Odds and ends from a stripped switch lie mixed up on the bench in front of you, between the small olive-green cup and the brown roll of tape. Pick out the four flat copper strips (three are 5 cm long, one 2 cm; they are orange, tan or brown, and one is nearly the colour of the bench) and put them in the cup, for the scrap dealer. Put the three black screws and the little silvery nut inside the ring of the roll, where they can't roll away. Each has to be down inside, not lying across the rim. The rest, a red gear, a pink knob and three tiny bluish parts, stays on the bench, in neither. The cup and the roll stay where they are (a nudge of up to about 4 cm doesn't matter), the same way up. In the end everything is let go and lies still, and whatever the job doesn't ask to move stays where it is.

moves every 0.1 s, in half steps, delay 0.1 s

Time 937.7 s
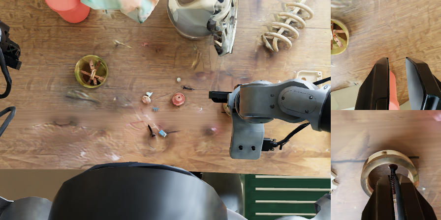C587 R534673260499600501400499507003e568598246 L437642280499600497407500536014e429582247

R504506499499502498505
hold
hold
hold
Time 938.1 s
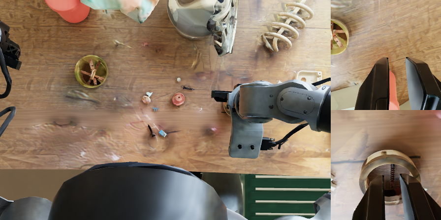C587 R534674260499600501400499508011e568599246 L437642280499600497407500536014e429582247

R502488499
R502476499
R477460492499484502507
R451450483497468503507
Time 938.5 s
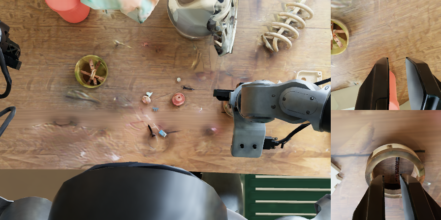C587 R535672261501600503400500507012e568598246 L437642280499600497407500536014e429582247

R430446474497458503505
R425446470494456502500
R450464477494472502500
R477482484494488502500
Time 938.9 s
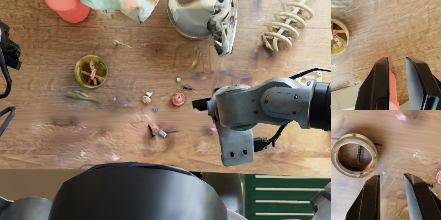C587 R524664259499600503402500482018e564595250 L437642280499600497407500536014e429582247

R495494491
R496496493
R496496493
R496496495
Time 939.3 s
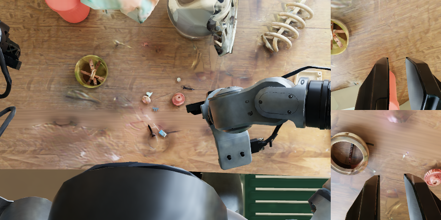C587 R522663258499600503402500479018e563595251 L437642280499600497407500536014e429582247

R497496497
hold
hold
hold
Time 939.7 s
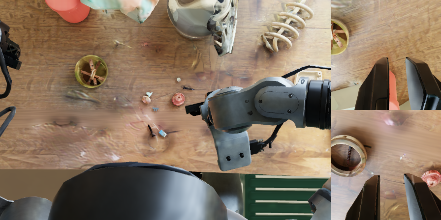C587 R522662257499600501402499480018e563595252 L437642280499600497407500536014e429582247

hold
R496502501e497502503
R484506501500496500500e486508510
R467512501500494500500e471516523
R450518500500490500500e455524532
R439522497499488498500e441530534
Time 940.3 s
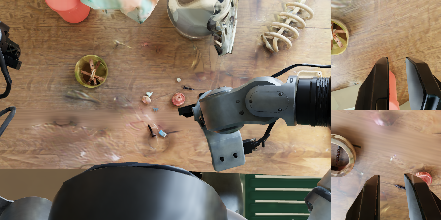C587 R518663257498600501403498476018e559597254 L437642280499600497407500536014e429582247

R430524489499486498500e430532532
R425524484501488498500e425532528
R426522480501488498500e423530522
R431518476502490499500e425528513
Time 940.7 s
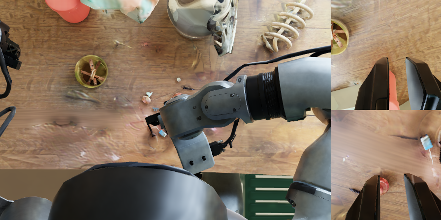C587 R504667254498600500406498466018e547602259 L437642280499600497407500536014e429582247

R441514477502490499500e435522506
R453510480502492499500e447516503
R469506486e465510500
R486504494e483506499
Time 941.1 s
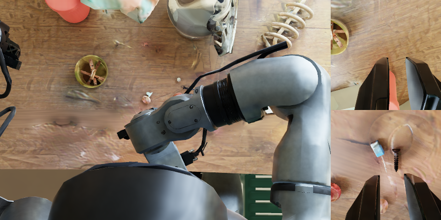C587 R494669250498600500408498460018e537606261 L437642280499600497407500536014e429582247

R498502499
hold
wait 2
R497512497
R495520497500496500500
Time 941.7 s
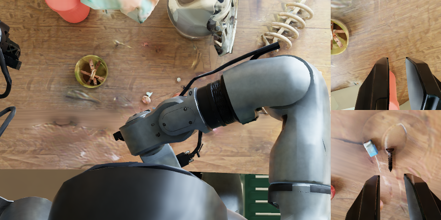C587 R493670250498600500408499460018e535607261 L437642280499600497407500536014e429582247

R496528501
R497530505
R498528507
R498524507504498501500
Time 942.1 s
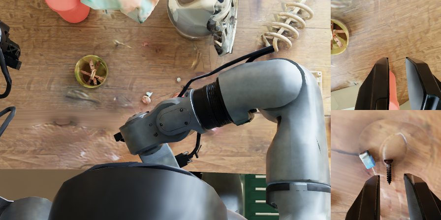C587 R493674249499600498408499461018e534609260 L437642280499600497407500536014e429582247

R495518505504496501500
R495514505504496501500
R497510505505496503500
R497506505
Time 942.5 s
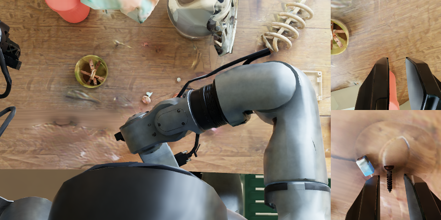C587 R493677249500600499408499460018e533610260 L437642280499600497407500536014e429582247

R497504505505498503482
R497504505504498501482
R494502502503498503493
R494502500
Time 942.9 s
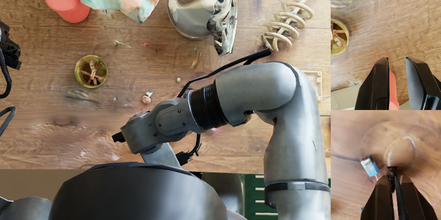C587 R493677249501600500408501460003e533610260 L437642280499600497407500536014e429582247

R492504500
R494504500
R494494502
R494484502
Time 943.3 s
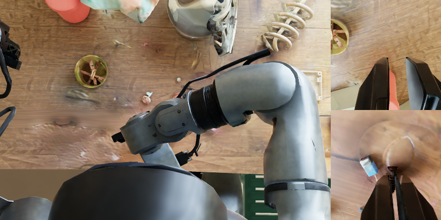C587 R493677249501600500408501460003e533610260 L437642280499600497407500536014e429582247

R494470500
R497460503
R518454505499516502498
R540450507498534501498
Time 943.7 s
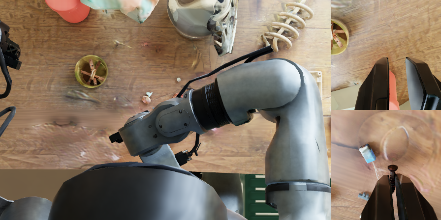C587 R493672250499600502408500460003e535608260 L437642280499600497407500536014e429582247

R556448513498544501498
R557448509496544501498e565456496
R537466504496528501498e541464497
R515482496496512501498
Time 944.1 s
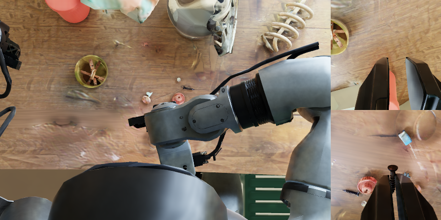C587 R502664254499600503401500484003e545603260 L437642280499600497407500536014e429582247

R501498489
R503498495
hold
R503500495
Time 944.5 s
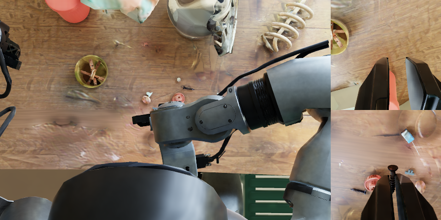C587 R503663253498600501401499486003e546601260 L437642280499600497407500536014e429582247

R502500499
hold
hold
hold
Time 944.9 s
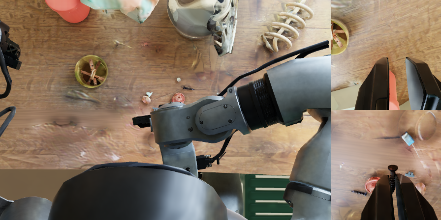C587 R503663252499600501401499486003e547601260 L437642280499600497407500536014e429582247

hold
R506502507502502499498e506498498
R525510522502508501498e525494493
R553518539504512501498e549486482
R582526547505516503498e568480470
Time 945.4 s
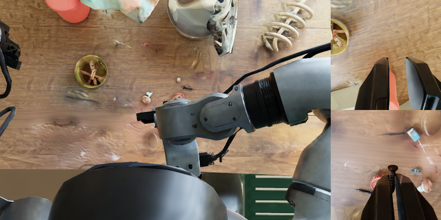C587 R506664255499600501400499491003e550600259 L437642280499600497407500536014e429582247

R603530546504516501498e576476460
R616528533504516499498e575474449
R615526515499514498498e564476448
R600520500499510498498e551480452
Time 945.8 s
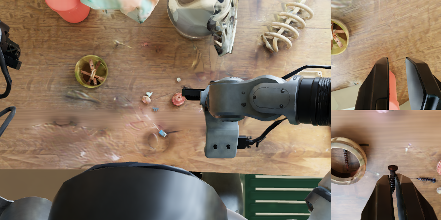C587 R525668262498600502400498505003e562596252 L437642280499600497407500536014e429582247

R567514495498504499498e532486466
R534508494e514494484
R512506499
R508504500
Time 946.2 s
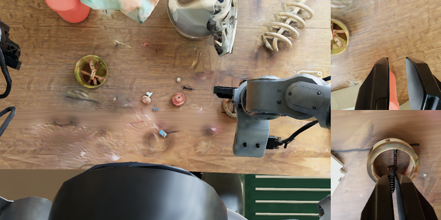C587 R535669261498600500401498510003e568593246 L437642280499600497407500536014e429582247

R507504502
R507504502
R505504503
R504502501
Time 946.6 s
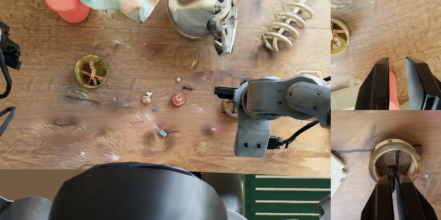C587 R536670261498600501400498509003e568593246 L437642280499600497407500536014e429582247

hold
hold
hold
hold
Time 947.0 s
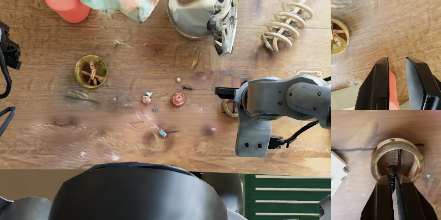C587 R536670261499600501400499508003e568593246 L437642280499600497407500536014e429582247

R499504498
R499510498
R498516501
R499522502
R499516502502500499514
R499508502502500499508
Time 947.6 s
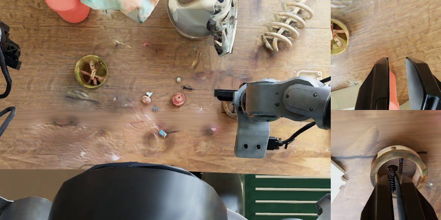C587 R536673260499600500400499508004e568595247 L437642280499600497407500536014e429582247

R499500502
hold
hold
hold
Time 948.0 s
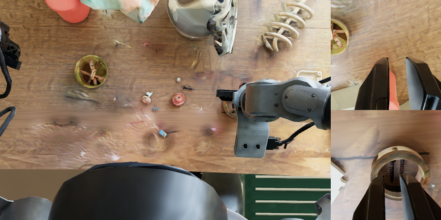C587 R536673260499600501400499508011e568595247 L437642280499600497407500536014e429582247

hold
R498488501
R498476501
R491470505500484500507
R482472503498470501507
R474476503496458501500
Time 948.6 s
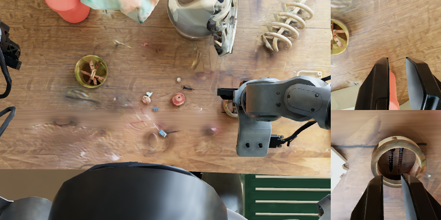C587 R535670262500600503400500502015e567593247 L437642280499600497407500536014e429582247

R474478505498456501500
R474476510500454500500
R472476512500454500500
R470476513500452500500
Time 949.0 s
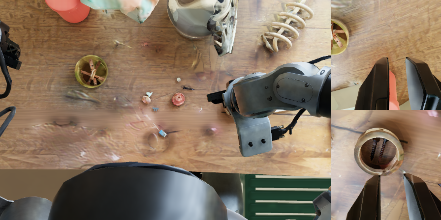C587 R530666262499600501403499475017e564590250 L437642280499600497407500536014e429582247

R471476515500452500500
R482484511500432500500
R493492506500414500500
R502496506502400499500
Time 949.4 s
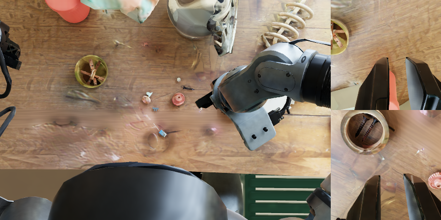C587 R525663264498600500418498443017e559588254 L437642280499600497407500536014e429582247

R504496507502396499500
R505496509504430499500
R503496512506466498500
R499496511504492499500
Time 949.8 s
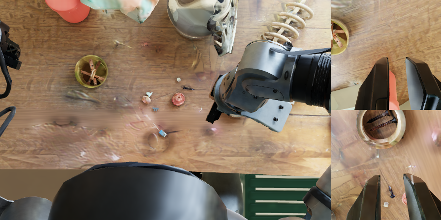C587 R525663263498600499456498410017e557588256 L437642280499600497407500536014e429582247

R498496507
R498496507
R498496507
R499498504
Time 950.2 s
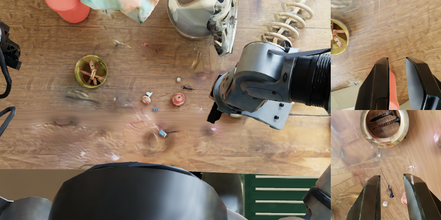C587 R525662264499600499458499409017e557588256 L437642280499600497407500536014e429582247

hold
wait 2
R491504507500498500500e491502505
R471516515499486502500e470508517
R447530526501474502500e442516531
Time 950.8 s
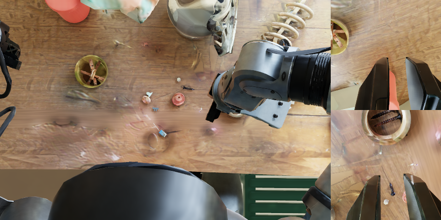C587 R523663264499600499460499408017e555588257 L437642280499600497407500536014e429582247

R435538529502464499500e424522534
R437538526501464498500e424522526
R457528523503474497500e444516516
R482514516504488499500e474508505
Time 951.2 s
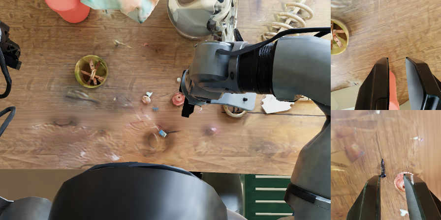C587 R511669267498600498480498402017e544591261 L437642280499600497407500536014e429582247

R499504511
R501500504
R503500503
R503500503
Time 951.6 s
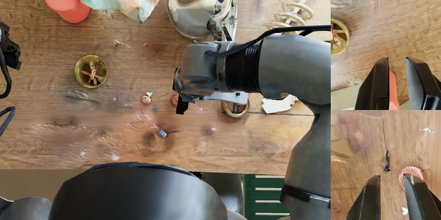C587 R510670269498600499483499402017e541592262 L437642280499600497407500536014e429582247

R503500503
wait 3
R501510502
R501520502
R500528500
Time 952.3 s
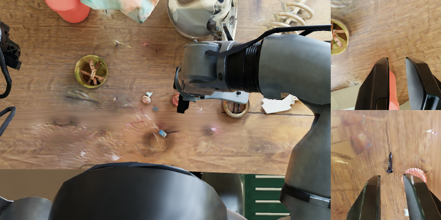C587 R510670270498600500483499402017e541593262 L437642280499600497407500536014e429582247

R499530498
R499528498
R499526498
R499520496
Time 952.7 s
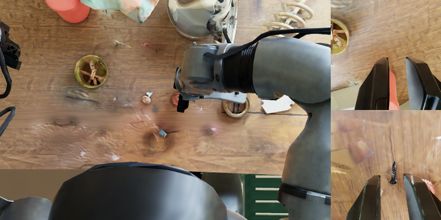C587 R510675270498600500482500402017e540596262 L437642280499600497407500536014e429582247

R499516496
R499510496
R498508494
R498504494498500499483
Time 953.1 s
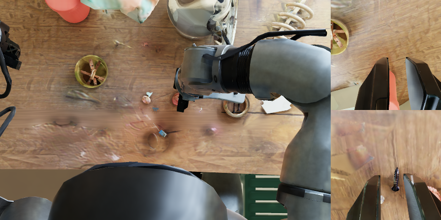C587 R510677270498600500482500402017e540597262 L437642280499600497407500536014e429582247

R498504494498500499483e492496502
R500504494498500499494
R499504490
R501504489
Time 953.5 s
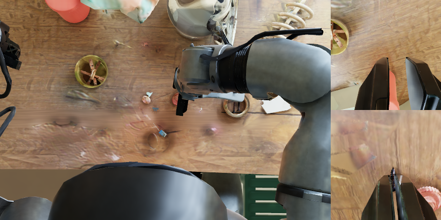C587 R510677271499600501484501401002e539597262 L437642280499600497407500536014e429582247

R502504491
R502494491
R502486491
R499472490
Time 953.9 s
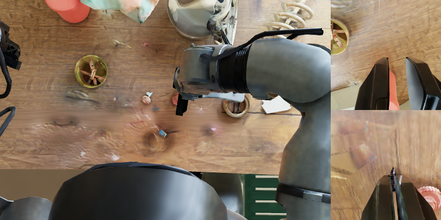C587 R510677271499600501483501401002e539596262 L437642280499600497407500536014e429582247

R498462492
R504462491497518503499
R511468487496534501499
R515472481494546502499
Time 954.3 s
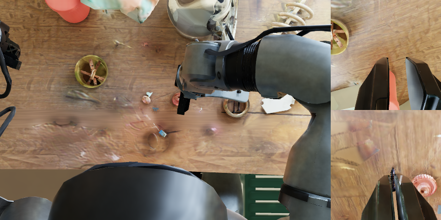C587 R512671271499600502478502403002e541593262 L437642280499600497407500536014e429582247

R517474479494548502499
R519474478495548504499
R518474476495548504499
R516474477495548504499
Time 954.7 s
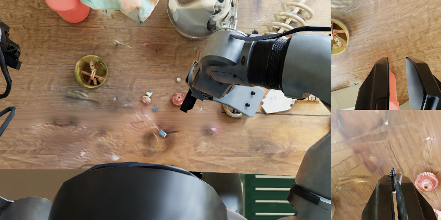C587 R517667270500600502451502413002e547590260 L437642280499600497407500536014e429582247

R518474476495548504499
R509482481495576504499
R500490485495602504499
R492498486493578504499
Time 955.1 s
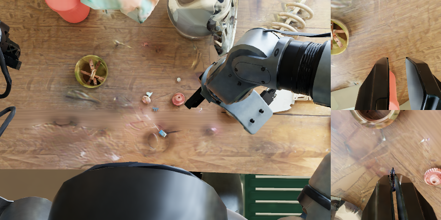C587 R521663268500600503424502436002e554588257 L437642280499600497407500536014e429582247

R492500488494540502499
R493500491496512501499
R495500491496504501499
R495500491494502502499
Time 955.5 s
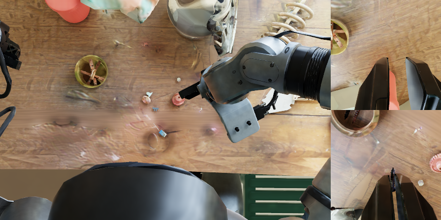C587 R521663268500600503410501456002e555589257 L437642280499600497407500536014e429582247

R495500491
R496500493
R497498497
hold
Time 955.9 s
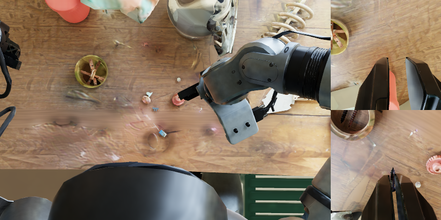C587 R521663267499600501410500457002e555589257 L437642280499600497407500536014e429582247

hold
hold
hold
R513510496501510502499e514506492
R548530484501530502499e544516473
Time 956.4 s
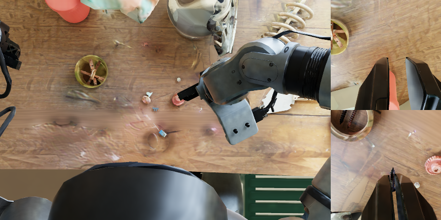C587 R521663266499600500409499458002e556590256 L437642280499600497407500536014e429582247

R578546467502548499499e566524454
R575542470505542496499e560520454
R540522487508520498499e530510473
R513508501506504498499
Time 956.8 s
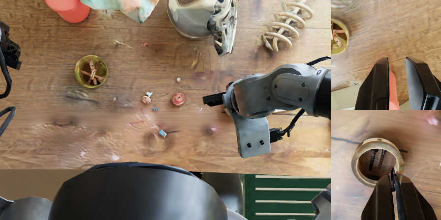C587 R532669261498600498402498482002e564592250 L437642280499600497407500536014e429582247

R505502503
R505502503
R505502503
R505502503
R505502503
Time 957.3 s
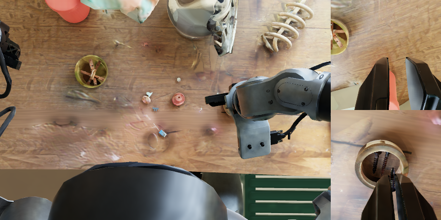C587 R532670261498600500401498484002e565593249 L437642280499600497407500536014e429582247

hold
hold
hold
hold
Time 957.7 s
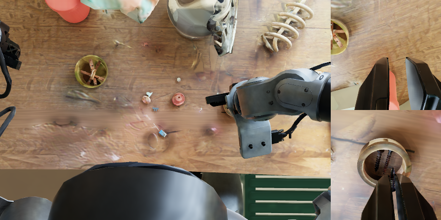C587 R533670261499600501401499483002e565593249 L437642280499600497407500536014e429582247

R500504500
R500508500
R500516500
R498522501
R499516502500500500514
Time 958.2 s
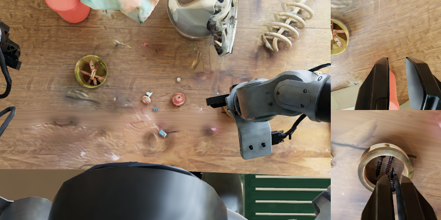C587 R533672260499600500401499483002e565594250 L437642280499600497407500536014e429582247

R499508504502498499508
R501502502500500500505
hold
hold
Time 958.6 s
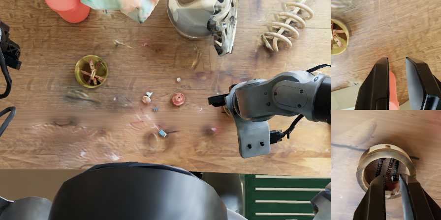C587 R533673261499600501401499483010e565595250 L437642280499600497407500536014e429582247

hold
hold
R498488501
R498476501
R479462508501516502507
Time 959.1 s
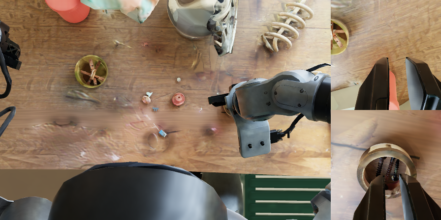C587 R533672262500600502402500482010e565594250 L437642280499600497407500536014e429582247

R460454512499532502507
R443452518499544502505
R436450523497548503500
R454466515497534503500
